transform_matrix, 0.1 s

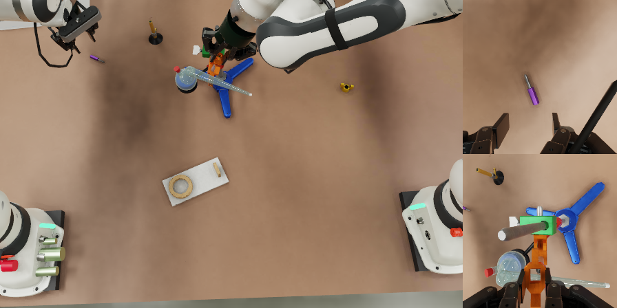R 378 10 226, 7 37 -93, -14 -91 -38, 26. L 566 418 61, 0 0 -100, -66 75 0, 56. Camera -185 -6 1067, 34 0 -94, -5 -100 -2
right matrix: 0.987 -0.142 0.070 0.378 -0.157 -0.915 0.372 0.010 0.011 -0.378 -0.926 0.226; gripper: 0.026
left matrix: -0.750 -0.661 0.001 0.566 -0.661 0.750 0.004 0.418 -0.003 0.003 -1.000 0.061; gripper: 0.056

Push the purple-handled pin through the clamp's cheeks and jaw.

right matrix: 0.987 -0.145 0.070 0.377 -0.161 -0.916 0.368 0.009 0.011 -0.374 -0.927 0.225; gripper: 0.000
left matrix: -0.758 -0.652 0.002 0.572 -0.652 0.758 -0.002 0.418 0.000 -0.003 -1.000 0.057
